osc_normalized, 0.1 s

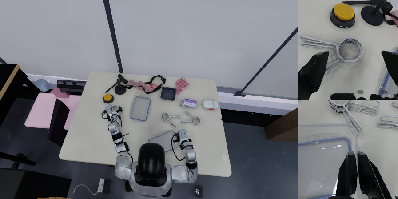R 266 -172 67, 71 25 -65, 32 -95 -1, 3. L 417 287 86, 78 26 -57, 47 -84 26, 82. Camera -98 10 1175, 49 3 -87, 6 -100 1

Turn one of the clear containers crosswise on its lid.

[-0.013, -0.020, 0.001, 0.003, 0.002, -0.036, 1.00, 0.000, 0.000, 0.000, 0.000, 0.000, 0.000, -1.00]
